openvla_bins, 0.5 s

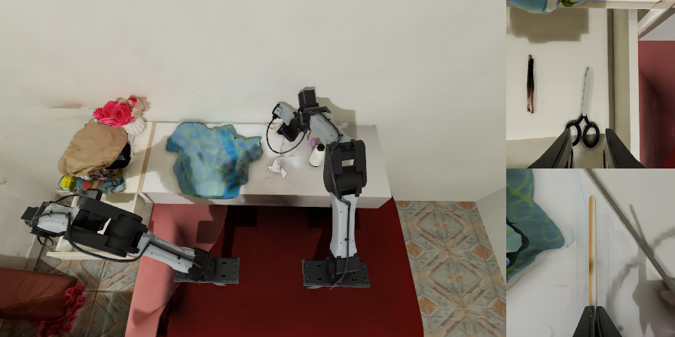R 107 -148 1077, -53 9 84, 51 -76 41, 4. L -515 166 930, 8 4 100, 100 -1 -8, 22. Camera 1062, -1 -46 -89

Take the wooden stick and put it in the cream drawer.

124 129 88 107 106 180 0 164 96 95 152 125 75 95
